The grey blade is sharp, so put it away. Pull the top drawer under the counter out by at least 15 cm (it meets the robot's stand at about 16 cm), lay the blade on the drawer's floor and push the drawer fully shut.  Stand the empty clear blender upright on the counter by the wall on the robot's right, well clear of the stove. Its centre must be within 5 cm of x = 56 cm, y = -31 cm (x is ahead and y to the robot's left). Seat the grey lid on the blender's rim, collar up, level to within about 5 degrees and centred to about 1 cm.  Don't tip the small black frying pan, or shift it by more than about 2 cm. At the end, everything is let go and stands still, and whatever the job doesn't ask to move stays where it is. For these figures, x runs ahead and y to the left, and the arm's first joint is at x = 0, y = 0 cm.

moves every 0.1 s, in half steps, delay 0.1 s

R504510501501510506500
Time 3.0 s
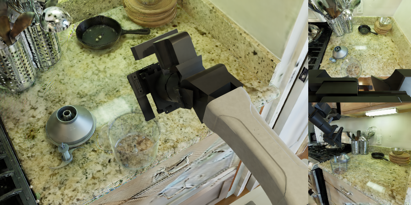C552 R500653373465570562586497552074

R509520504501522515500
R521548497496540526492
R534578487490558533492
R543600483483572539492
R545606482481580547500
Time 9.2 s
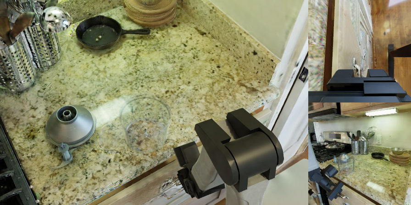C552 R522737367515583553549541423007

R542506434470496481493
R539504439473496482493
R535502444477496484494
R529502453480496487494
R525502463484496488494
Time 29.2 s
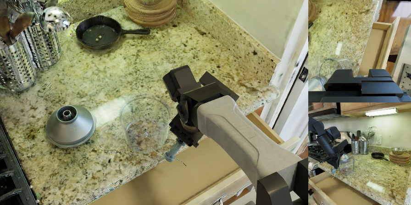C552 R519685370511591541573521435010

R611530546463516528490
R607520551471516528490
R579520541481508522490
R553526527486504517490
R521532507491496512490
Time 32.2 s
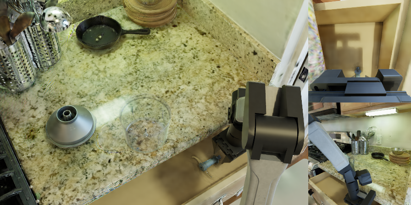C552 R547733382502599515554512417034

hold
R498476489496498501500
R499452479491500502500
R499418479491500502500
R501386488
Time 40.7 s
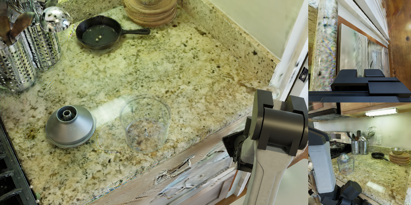C552 R553736400503567574539567437000

R482500514508498508500
R482500514508498508500
R482500514508498508500
R482500514508496508500
R485500513507496506500
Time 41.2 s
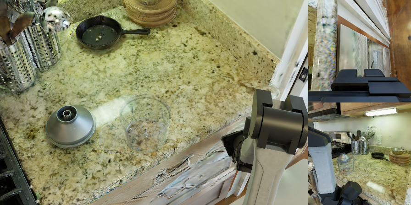C552 R553736401502566575538569438000

R488500508503496503500
R491500502
R492500500
R492500500
R492500500
R492500500
R492500500
R492500500
R492500500
R492500500
R492500500
R498492471494498501500
R506486440485498501500
R509468408480498499500
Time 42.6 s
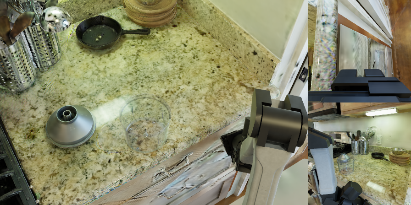C552 R552736402500565576537570440000

R516454385472498496500
R517444383470492487514
R511446381467488482507
R488430384465470472516
R473418385464458461505
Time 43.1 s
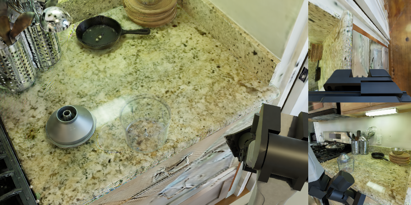C552 R552718391500567575544567440009

R466400396468448452523
R465390410472444444510
R469392421475446439520
R472404424476450435510
R453434430476456435509
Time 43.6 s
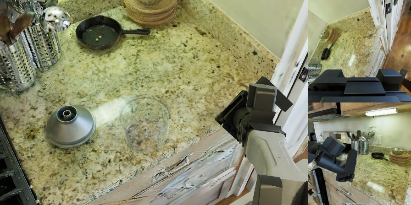C552 R542686386494564576577552463039

R439454437478460433500
R416480444481464438500
R410492455485470441500
R430504464487478450500
R453514473488486454500
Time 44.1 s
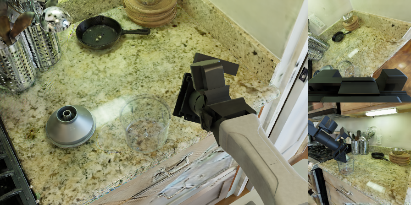C552 R514671382486566574596527495043

R491520477488494462500
R508516481491498469500
R526514483491502475500
R535514483493504478500
R540514485492504480500
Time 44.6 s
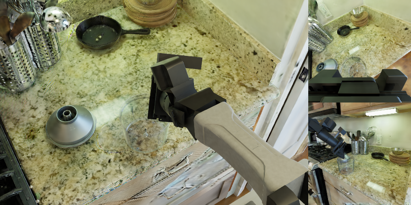C552 R503671381486568572598517503043

R540516485492504480500
R538516484492504480500
R538516484492504482500
R534514485493504484500
R525510489494502488500
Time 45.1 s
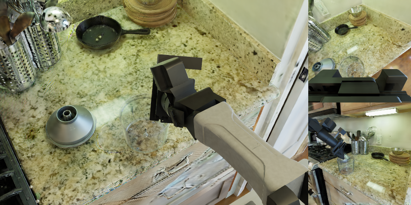C552 R505672380490570571599512502043

R514506491497502493500
R507502495
hold
hold
hold
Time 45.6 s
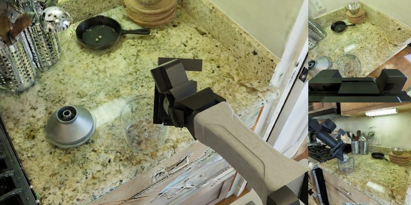C552 R508673379494572570600507501043

hold
R495506521505498505500
R490514543508498510500
R491532559508500510500
R489554567506498510500
R488570551501496506500
R490568537499496506500
R489552522499496504500
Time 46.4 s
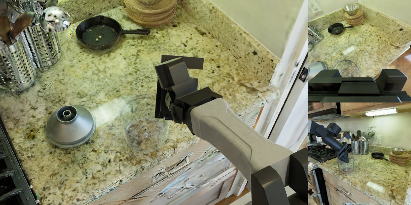C552 R509680387495570571600508499043

R490544516499496504500
R491532512499496504500
R492528508499496504500
R492522508499496504500
R492522506499496506500
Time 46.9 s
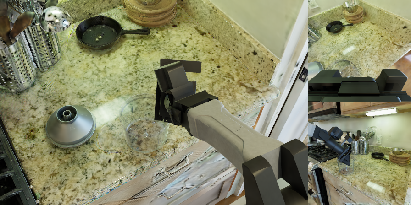C552 R509684389495570571600508499043

R493522505497496503500
R493522503
R496520501497498503460
R496512501499498504460
R497502503502500502470
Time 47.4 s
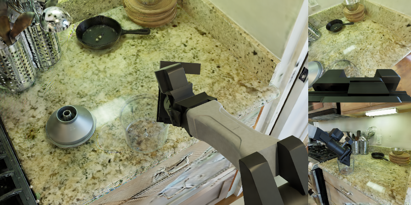C552 R508686389493571570600510500019

R497498503502500500491
R499498504
R499498504
hold
R500484498498500500496
R504472493496500499496
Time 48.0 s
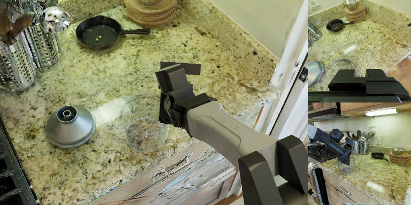C552 R508687389492571570599510501003

R503458495
R501446496
R499438504503500503496
R496440507505500503496
R497452503505500503496
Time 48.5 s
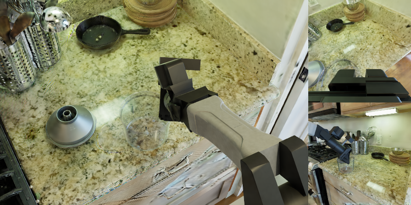C552 R508683389493572569600509501003

R500458502
R500462502
R500462502505500503496
R499460504505502503496
R499460504505502503496
